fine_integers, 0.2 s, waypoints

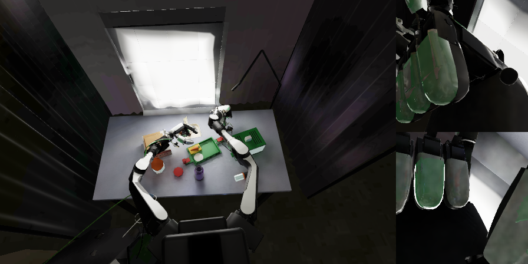R 634 -201 89, 17 31 -94, -88 47 0, 52, tips 47 110 71, 48 33 75, 23 73 8, 36 71 -7, 49 71 -22. L 508 5 144, -41 -89 21, 91 -42 1, 52, tips 26 -112 78, 26 -33 81, 18 -73 13, 35 -70 1, 50 -70 -13. Camera -133 8 1280, 51 -2 -86, -9 -100 -2
63449,-20066,8923,-14517,24163,2606,5221,4683,10956,7136,4791,3325,7528,2318,7273,842,3640,7143,-718,4902,7122,-2163,50779,496,14353,13283,8374,-16327,5237,2559,-11192,7755,2650,-3262,8146,1769,-7308,1253,3471,-7013,128,5045,-7041,-1321

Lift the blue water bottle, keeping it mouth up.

63465,-20060,8421,-14571,24090,2633,5886,4687,10914,7130,4793,3372,7519,2318,7273,842,3640,7143,-718,4897,7122,-2168,50783,497,14369,13295,8359,-16354,5805,2568,-11149,7751,2656,-3307,8137,1767,-7308,1250,3470,-7013,127,5045,-7041,-1321
